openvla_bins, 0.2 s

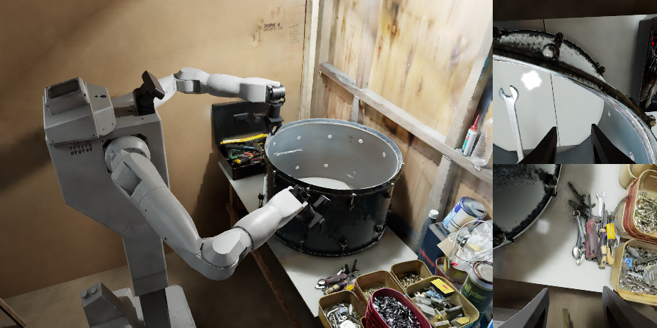R 276 255 1719, 44 63 64, 52 40 -76, 44. L 120 -153 2069, -7 80 59, -33 -58 74, 29. Base. Camera 1500, 0 -83 -56

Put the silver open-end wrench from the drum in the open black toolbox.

128 128 128 128 128 128 127 128 128 128 128 128 128 85 132 121 128
